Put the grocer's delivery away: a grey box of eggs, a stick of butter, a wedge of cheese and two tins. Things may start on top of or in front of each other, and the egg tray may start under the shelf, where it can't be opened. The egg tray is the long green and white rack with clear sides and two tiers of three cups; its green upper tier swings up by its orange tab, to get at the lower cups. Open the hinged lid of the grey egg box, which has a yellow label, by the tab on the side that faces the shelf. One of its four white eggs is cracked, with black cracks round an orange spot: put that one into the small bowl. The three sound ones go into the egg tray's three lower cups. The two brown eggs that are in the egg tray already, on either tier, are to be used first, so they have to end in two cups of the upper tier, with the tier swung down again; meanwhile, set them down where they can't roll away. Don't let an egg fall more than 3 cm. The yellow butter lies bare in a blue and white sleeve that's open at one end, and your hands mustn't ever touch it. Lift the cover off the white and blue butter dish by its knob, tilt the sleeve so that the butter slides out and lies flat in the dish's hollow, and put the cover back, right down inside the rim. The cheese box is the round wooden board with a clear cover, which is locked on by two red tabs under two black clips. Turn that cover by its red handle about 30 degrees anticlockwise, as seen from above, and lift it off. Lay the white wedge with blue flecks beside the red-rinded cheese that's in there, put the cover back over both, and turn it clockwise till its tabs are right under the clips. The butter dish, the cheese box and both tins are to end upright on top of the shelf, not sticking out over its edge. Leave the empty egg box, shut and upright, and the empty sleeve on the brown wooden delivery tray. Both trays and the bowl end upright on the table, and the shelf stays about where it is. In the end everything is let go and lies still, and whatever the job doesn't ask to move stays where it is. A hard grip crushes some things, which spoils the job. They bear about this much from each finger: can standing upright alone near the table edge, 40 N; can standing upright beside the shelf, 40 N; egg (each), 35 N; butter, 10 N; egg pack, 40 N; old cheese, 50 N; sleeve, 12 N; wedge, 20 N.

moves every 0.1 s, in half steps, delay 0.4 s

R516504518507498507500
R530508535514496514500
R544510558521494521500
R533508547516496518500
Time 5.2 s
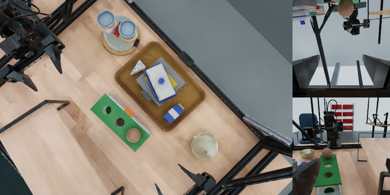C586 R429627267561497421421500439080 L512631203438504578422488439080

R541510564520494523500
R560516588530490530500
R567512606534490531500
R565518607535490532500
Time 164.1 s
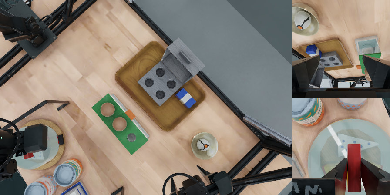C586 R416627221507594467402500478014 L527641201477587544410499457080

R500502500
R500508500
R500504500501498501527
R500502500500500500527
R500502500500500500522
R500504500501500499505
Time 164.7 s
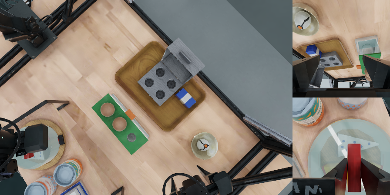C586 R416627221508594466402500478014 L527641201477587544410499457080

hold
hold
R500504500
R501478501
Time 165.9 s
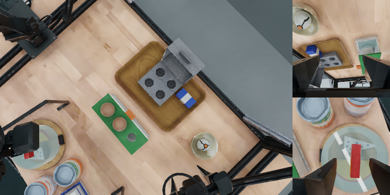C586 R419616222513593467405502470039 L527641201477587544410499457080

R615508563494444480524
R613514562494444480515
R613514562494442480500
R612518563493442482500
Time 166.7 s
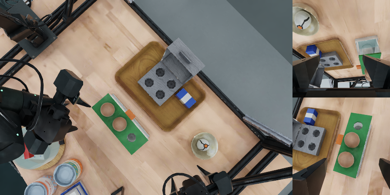C586 R458614243553583484448517416063 L527641201477587544410499457080

R609528563493442482500
R609530566491444480500
R606532566493444479500
R603534566494444480500
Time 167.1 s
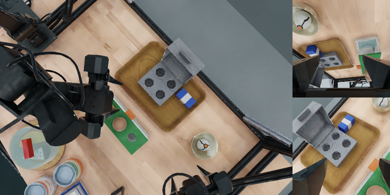C586 R483620257567574508492517402063 L527641201477587544410499457080

R601534566494442480500
R588536559493450482500
R574538554494456486500
R551530537496470490500
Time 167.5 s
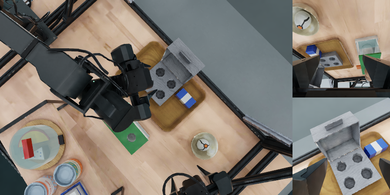C586 R505627271569565532533511406063 L527641201477587544410499457080

R533522524499480493500
R516510510499490496500
R506504503
hold
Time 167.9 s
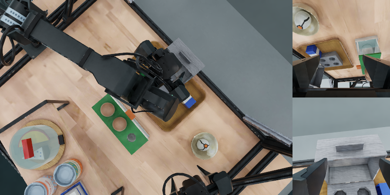C586 R522634283562559552563502422063 L527641201477587544410499457080

hold
hold
hold
R510508507
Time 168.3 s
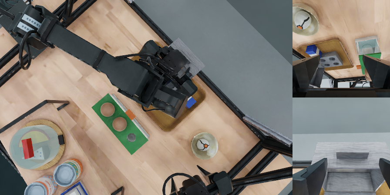C586 R525636285559558556568500427063 L527641201477587544410499457080

R517514514
R518518518
R517518517
R514516511
R511512508
R507506507500500500495
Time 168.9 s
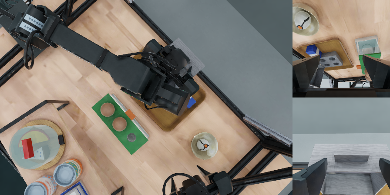C586 R527638287559558556568500427063 L527641201477587544410499457080

R501502501501500499495
R499502501500500500495
R499500499500500500495
R500500500500500500495
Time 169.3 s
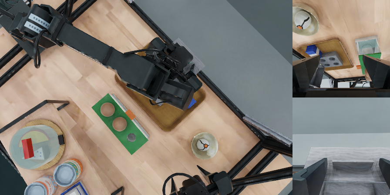C586 R530640289559558556568500427063 L527641201477587544410499457080

R500500500500500500495
R500502500500500500495
R500500500500500500495
R500500500500500500495
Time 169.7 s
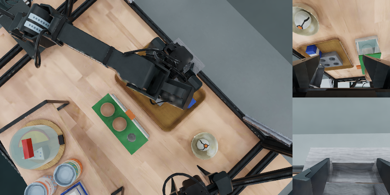C586 R530641289560558556568500427056 L527641201477587544410499457080

R500498503500500500495
R500500500500500500495
R500500500500500500495
R500502500500500500495
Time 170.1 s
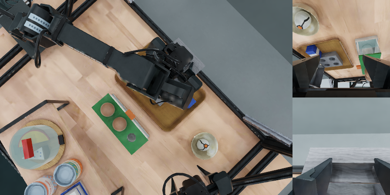C586 R530641289560558556568500427050 L527641201477587544410499457080

R483496486496500504508
R466494469492500509500
R449496452487500513500
R439504442484500516500
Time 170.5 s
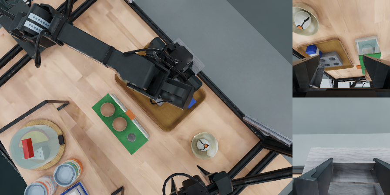C586 R530641289560558556568500427048 L527641201477587544410499457080

R435516441483500517500
R436526442484502518500
R441540446483502520500
R445550448484500518500
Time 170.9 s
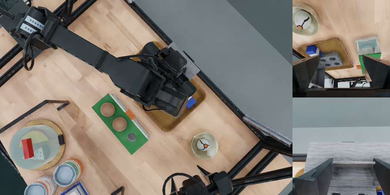C586 R524640284557563553568500427048 L527641201477587544410499457080

R450560453484500518500
R453566456484500518500
R463572466483500517500
R470572470484500516500
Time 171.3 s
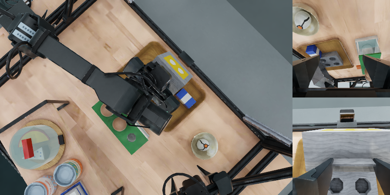C586 R510645271547576544568500426048 L527641201477587544410499457080

R482560482489500514500
R489546489493500510500
R494532494494498506500
R496528496494498506500
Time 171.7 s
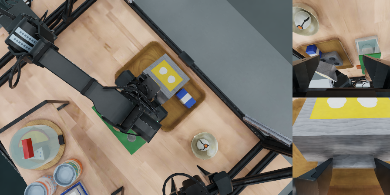C586 R501658263538586535568500426048 L527641201477587544410499457080

R499516499
R500506500
hold
hold
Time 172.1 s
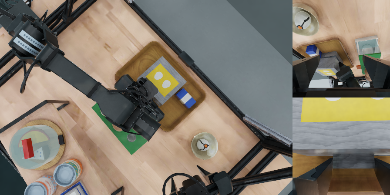C586 R499666261532590530568501427048 L527641201477587544410499457080

hold
hold
R500500500500502500518
R500500500500500500518
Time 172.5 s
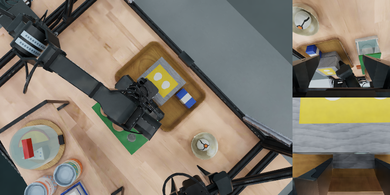C586 R499668261530591529568501427048 L527641201477587544410499457080

R500500500500500500512
hold
hold
hold
hold
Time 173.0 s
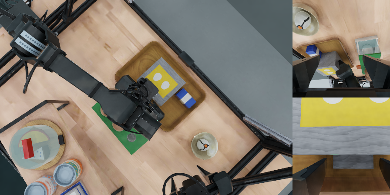C586 R499668261531591529568500427064 L527641201477587544410499457080

R493482496
R486462489
R476442493501510493500
R467438499501518487500
R443434526503536477500
R424430548504550470500
